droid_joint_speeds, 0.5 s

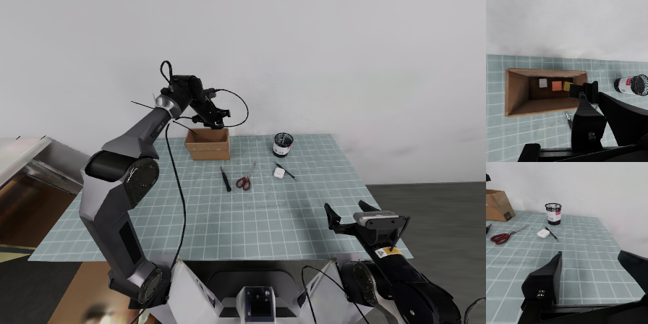R joints -2 1 1 8 25 -12, 175 -287 125, 93 1 -37, 5 -100 8, 100. L joints -15 116 -118 -4 67 -17, 496 137 198, 41 -19 -89, -2 -98 20, 25. Camera 19 30 564, 61 1 -79, 0 -100 -2

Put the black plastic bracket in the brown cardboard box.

[0.00, 0.00, 0.00, 0.00, 0.00, 0.00, 0.00, 0.09, 0.16, -0.02, -0.13, 0.02, 0.12, 1.00]
